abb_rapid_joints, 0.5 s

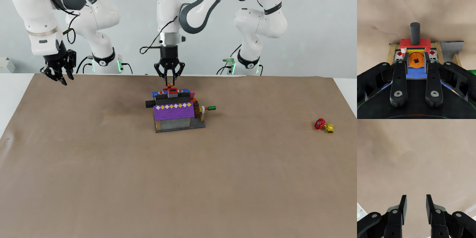R joints 24 -24 -21 -129 -10 108 -51, 441 -414 252, 0 -1 -100, 86 -51 1, 32. L joints -31 -4 -35 -133 34 137 88, 317 -38 119, 44 4 -90, -9 100 0, 29. Camera 1073 -34 853, -60 3 -80, 2 100 3
T_ROB_R: MoveAbsJ [23.6,-23.7,-21.4,-129.1,-10.2,107.5,-51.0], vmax, fine, tool0;
T_ROB_R: g_MoveTo 31.6;
T_ROB_L: MoveAbsJ [-30.9,-3.8,-35.1,-133.1,34.1,137.1,88.5], vmax, fine, tool0;
T_ROB_L: g_MoveTo 29.1;

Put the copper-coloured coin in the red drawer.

T_ROB_R: g_MoveTo 31.1;
T_ROB_L: MoveAbsJ [-29.9,-1.1,-34.6,-132.2,37.1,138.2,87.2], vmax, fine, tool0;
T_ROB_L: g_MoveTo 0.1;
